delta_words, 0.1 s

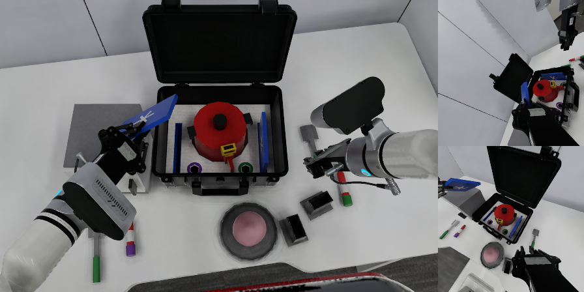R 174 630 266, -24 90 36, 84 0 55, 21. L -130 566 290, 38 35 86, 51 70 -50, 8. Camera 827, 0 91 42, 100 0 0

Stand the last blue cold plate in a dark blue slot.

R right 0 open 1 L right 23 up 2 away 18 tipnear 12 ccw 6 tipright 9 close 8
